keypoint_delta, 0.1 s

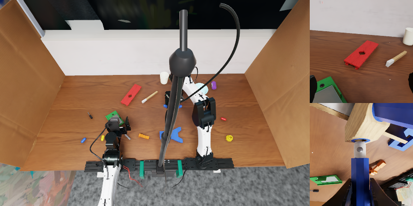R 87 839 523, -39 89 -24, 49 -2 -87, 17. L -208 823 421, 2 10 99, 99 -13 -1, 91. Camera 995, 1 84 55, 100 -1 0

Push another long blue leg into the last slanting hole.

R502500500503498487489499512 L500500500500500500500500500
